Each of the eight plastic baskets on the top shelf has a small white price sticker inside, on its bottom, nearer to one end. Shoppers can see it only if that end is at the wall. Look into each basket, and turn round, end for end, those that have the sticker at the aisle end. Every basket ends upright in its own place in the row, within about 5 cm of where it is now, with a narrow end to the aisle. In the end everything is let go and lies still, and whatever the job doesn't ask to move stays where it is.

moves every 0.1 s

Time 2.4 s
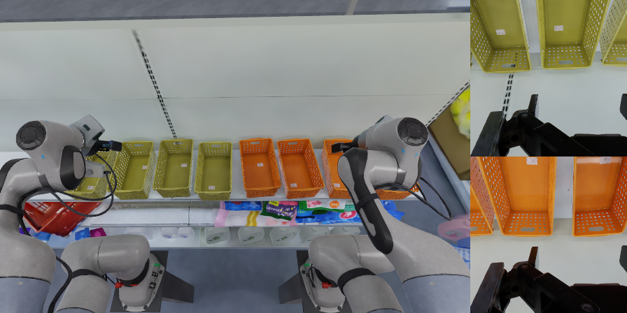C558 R597693375499590544400499500088e584646227 L381687380498587548400497502088e399646230

L500500499492500500500
L500501499484500499500
L500499499477500499500
L500495503473500499500
L501494507471500500500
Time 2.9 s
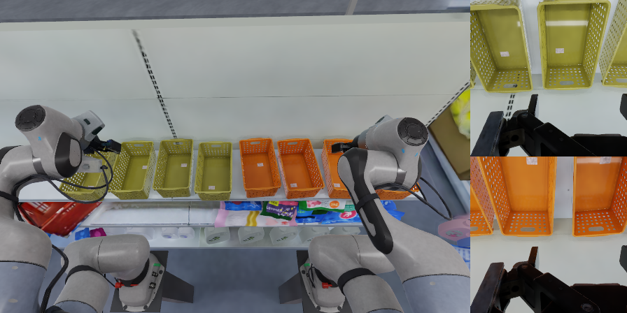C558 R597693375499590544400499500088e584646227 L381689376499595531400499502088e398639238

L502494509470500500500
L503495510470500499500
L503495509470499499500
L503494508479499499500
L503493508487499500500
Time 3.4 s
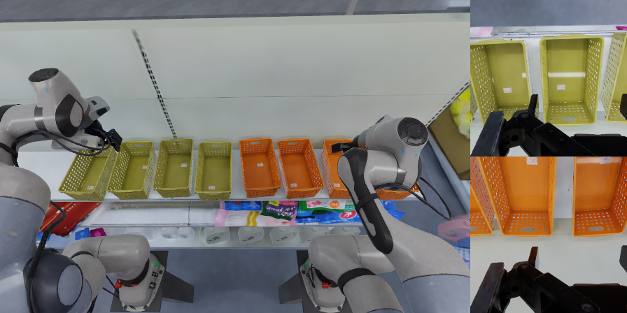C558 R597693375499590544400499500088e584646227 L380689377500600500400500503088e397626259

L504493505494499500500
L504492500
L504491497
L504491496
L504493497
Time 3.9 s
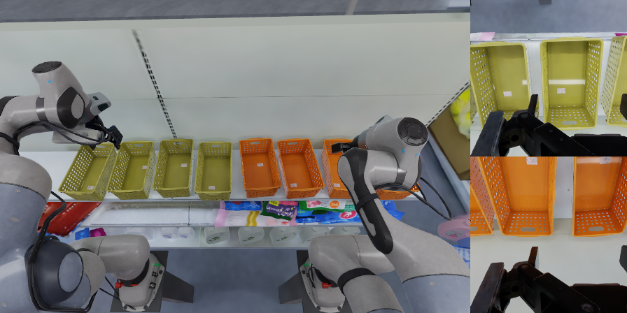C558 R597693375499590544400499500088e584646227 L381688379500600494400500502088e396624264

L503495498
L502498499
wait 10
L500502499
L500502499
L500502499
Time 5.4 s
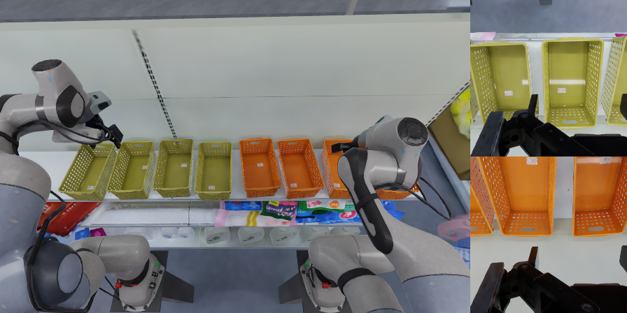C558 R597693375499590544400499500088e584646227 L381687379500600494400500502088e396624264

hold
hold
hold
hold
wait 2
R499506504498499501460 L495506503500500501460
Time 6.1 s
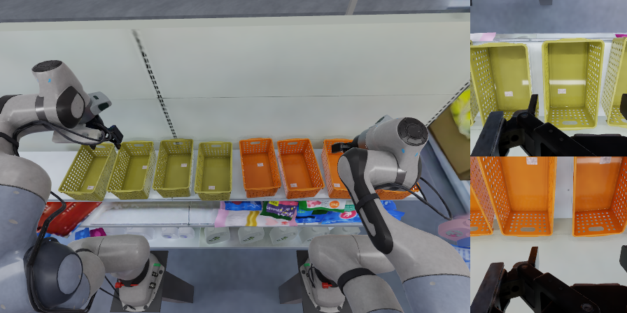C558 R597693375499590544400499500087e584646228 L381688378500600494400500502088e396624263

R498511507496499501460 L490511506500501501460
R497521513494498502460 L482522510500501502460
R496528519493497502460 L474530515501501503460
R496533525492497503473 L468536518500502504469
R495536528492497503481 L465540519499503504477
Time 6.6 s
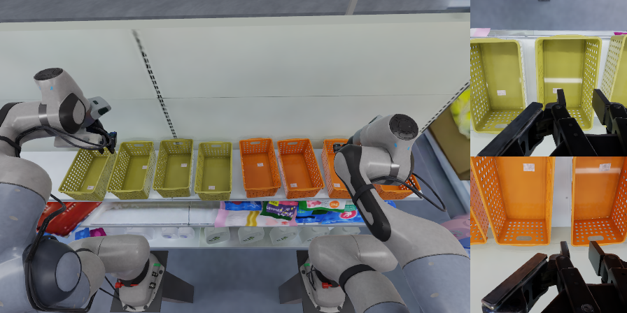C558 R596701378498593537400499498027e586640234 L377695380499600496400499500030e395624264

R495536529492497503500 L464541521499504504489
R495535529492497503500 L462541522498504505500
R495533529492497504500 L462541521498504505500
R495532529493497504500 L462540521498504505500
R495532530493497504500 L462540520498505505500
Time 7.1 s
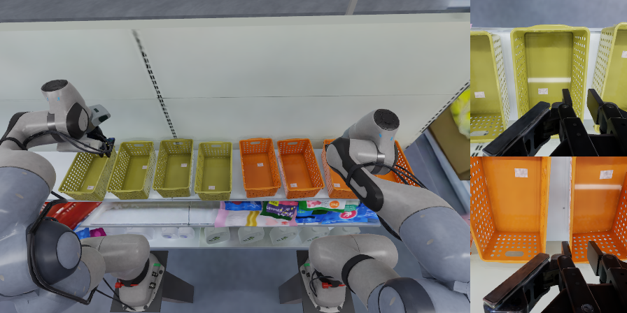C558 R594716386495596528400496496025e589629250 L367709385496600496400496501024e394622272

R495533529493497504500 L462540520498505505500
R495533529493497504500 L462541519498505505500
R495534529492497504500 L462541519498504504500
R495532527492498504500 L462542518498504504500
R495531526493498504500 L462543518498505504500
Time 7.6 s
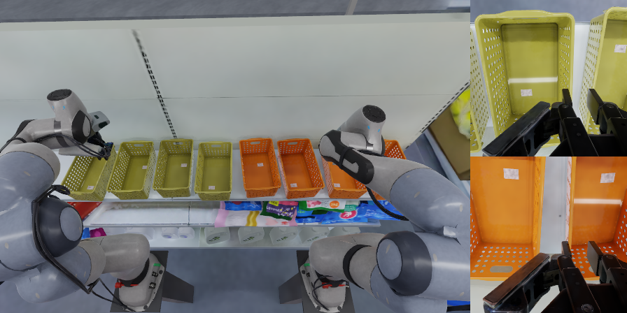C558 R592727392492598520400493494025e590623267 L358721390493600496400493502024e393620281

R496528524493498504500 L464542517498505505500
R497525521493498504500 L466541515498505505500
R497521519493498504500 L469537513498505505500
R497519517493498504500 L471533512498505505500
R497516514493498504500 L474529510498505505500
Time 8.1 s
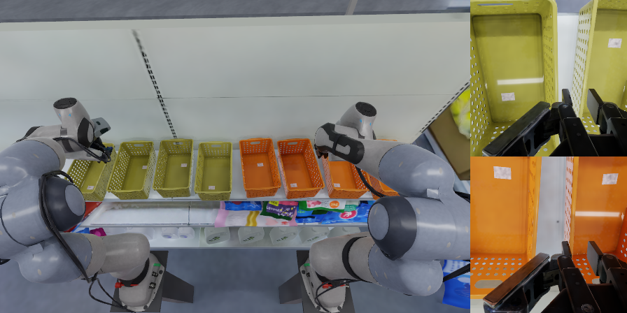C558 R591738397488599510401489493025e590620284 L350735394489599496401489503024e391620293

R497514511493497504500 L476526508499505504500
R497508509494498504500 L480519506499504504500
R497506508494498504500 L481517505499504504500
R497505507494498504500 L482516504498504504500
R497503506495499504500 L484513504498504503500
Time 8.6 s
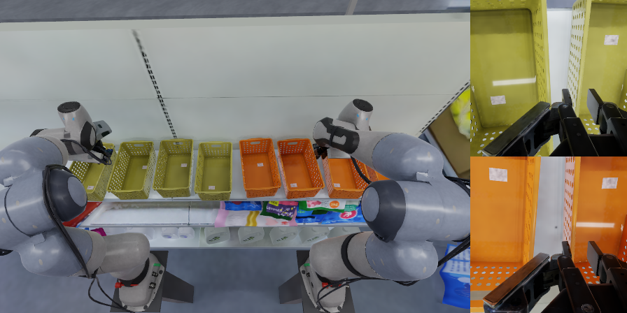C558 R590742399486599503401486492025e589620293 L347740395486599496401487505024e390620297

R497504506495499504500 L484514504498504504500
R497504506494498504500 L484515504499504504500
R497503505495498504500 L485513503499504504500
R498503506494498504500 L485513503499503504500
R498503506494499504500 L485513502498503504500
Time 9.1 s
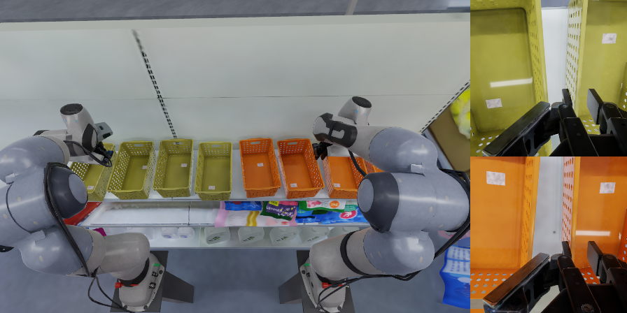C558 R590744399484599496402483492025e588620297 L346742396484599497401485507024e390620299

R497503505495499504500 L486513503498502504500
R497504506497499503500 L486513503499502503500
R497503505498499503500 L487513503499501503500
R497502504 L487513503
R497500504 L488511502
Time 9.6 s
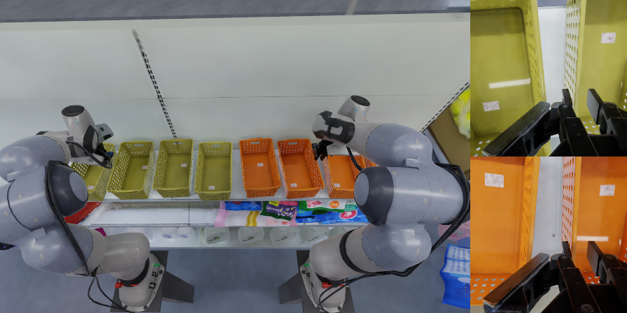C558 R590746399483598493402482492025e588621301 L345744396483599497402484508024e390621300

R498499504 L488509502
R498498504 L488508502
R498498504 L488508502
R498499504 L488508502
R499500503 L490507502
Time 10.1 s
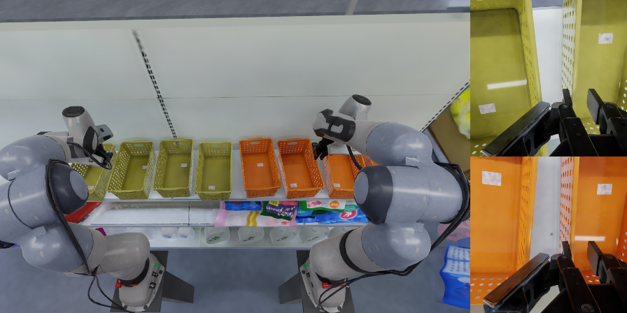C558 R589745400481598493402480491025e588621301 L343745396482598497402482509024e390621301

L493505503
L497502503
L498499504
L499497504
L500497503
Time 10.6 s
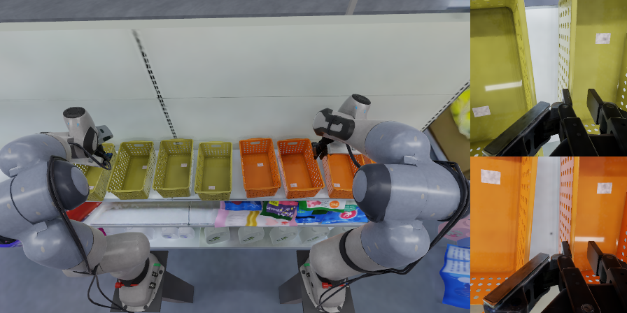C558 R589746400481598492402480491025e587621302 L342746396481598496402481509024e389621303

L501498501
L502499499
L502500498
L502500498
L501500498
L501500498
L500500498
hold
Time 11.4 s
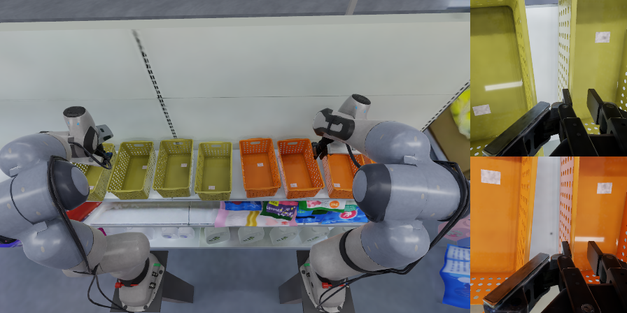C558 R589746400481598492402480491025e587621302 L342746397481598496402481509024e389621303

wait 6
R499507497 L500507501
R498514495 L500515502
R496523494500501500500 L498524502
R495531495 L496531503
R495532497 L496531503
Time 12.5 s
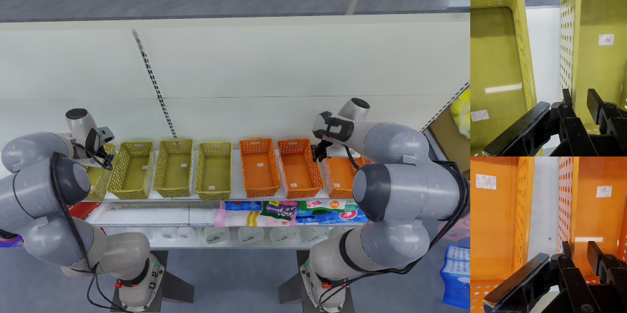C558 R588750398479598492403479492025e587621303 L341751396481598495402482509024e389622306

R496531500 L496529502
R497525502 L497522501
R498520503 L497515501
R499515503 L498509501
R499512503 L498506501
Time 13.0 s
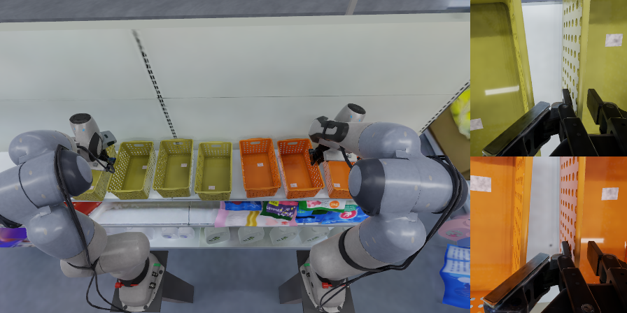C558 R587755398480598492403479493025e586622307 L341757397481598494402482509024e388623312

R499510503501500499489 L499504501502501500489
R499509503501500499489 L499503501502501500489
R499509502501500499490 L499503501502501500489
R499509502 L499503501
R499508501 L499503501
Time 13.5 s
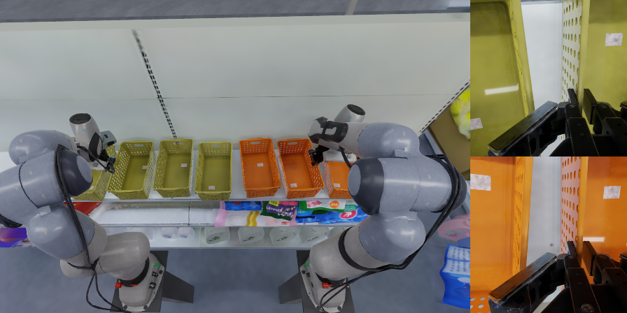C558 R587757398480598493402479493014e586622307 L341757397481598494402482509013e387623312

R499506501 L499503500
R499503501 L499503499
L499502498
L500501498
R500498501
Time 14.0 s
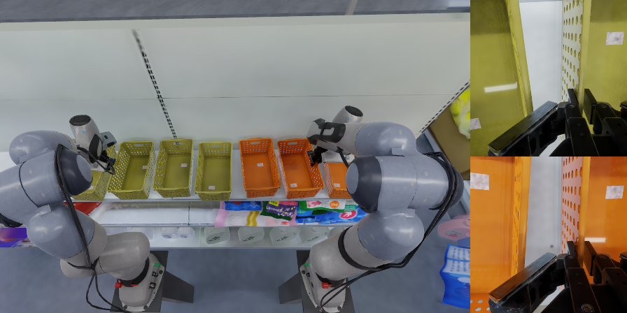C558 R587758398481598492402480492014e586623309 L340758397481598495402482508013e387623312

R500498501501500500486 L500499499500501500487
R501498501500500500486 L500499500500501500487
R500498500500500500488 L501499500500500500487
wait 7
R500491498 L501491499
R500484497 L500484497
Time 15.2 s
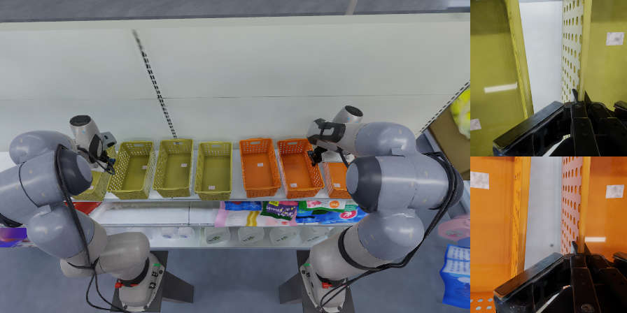C558 R587758398481598493402480492004e586622307 L340758397481598496402482509003e387623311

R500462493 L500463494
R501442488 L500442491
R502424482 L500423489
R503414477 L501411488
R503413472 L501410489
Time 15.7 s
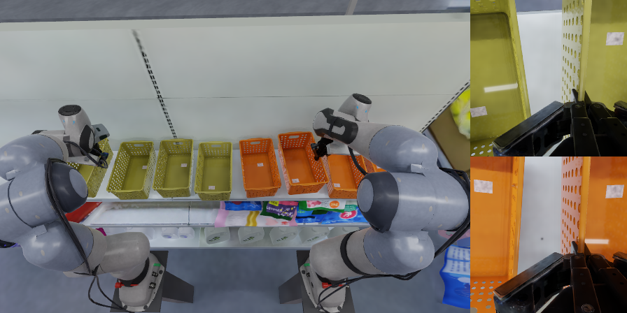C558 R586742396479597492403478491004e588620297 L340743395481598495402481509003e389621301

R503416470501502498497 L503414489
R504443476501502497497 L504440493
R505468484501502497497 L504465497
R506490491500502496497 L505486500
R506503494498501496497 L505496501
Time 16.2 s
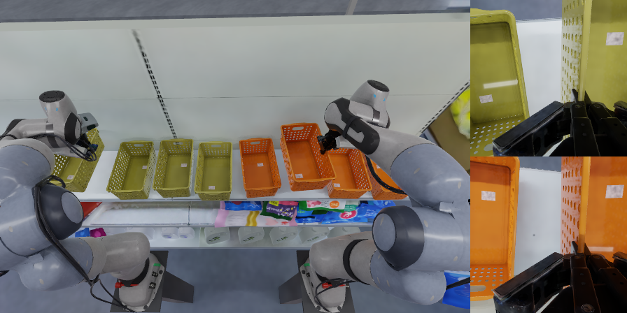C558 R585719390477597495403477491004e591621279 L339722392480598497402480508003e392620287

R506506495498501496497 L505498502
R506506495498501496497 L504498502
R505504497499502497497 L504497503
R503502499 L503497504
L502497504
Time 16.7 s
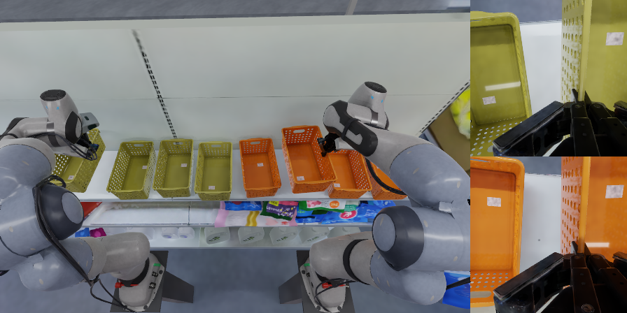C558 R587721389480598493402480493004e591621279 L340721392481598496402481509003e392620287

L500499503
L499501502
L498502501
L498501500
hold
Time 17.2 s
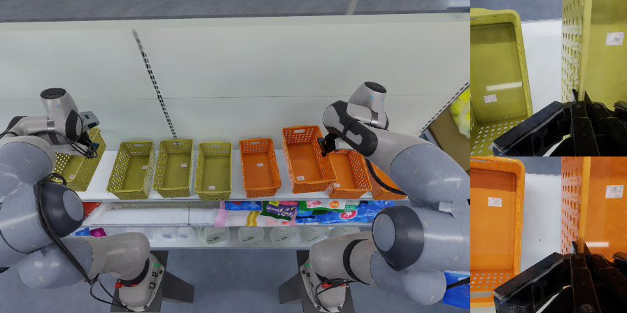C558 R587721389481598493402480493004e591621279 L341722393481598495402482509003e392620288

L498500499
L499499498
hold
hold
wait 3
R500499499500489501497 L501499499501489501497
